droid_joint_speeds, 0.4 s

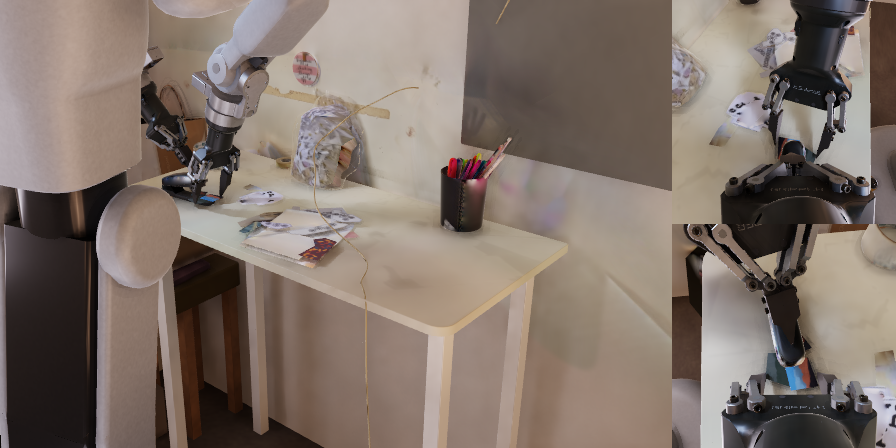R joints -152 -80 75 92 103 -24 7, 435 66 20, 14 35 -93, 93 -38 0, 60. L joints 26 -38 29 -88 -19 18 62, 446 99 66, -2 -64 -76, -100 4 0, 0. Camera -837 -779 596, 84 38 -39, 41 -91 0

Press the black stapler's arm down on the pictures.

[0.01, 0.00, 0.00, 0.00, 0.00, 0.00, -0.01, 0.81, 0.03, -0.03, 0.02, 0.04, 0.02, -0.03, -0.04, 1.00]
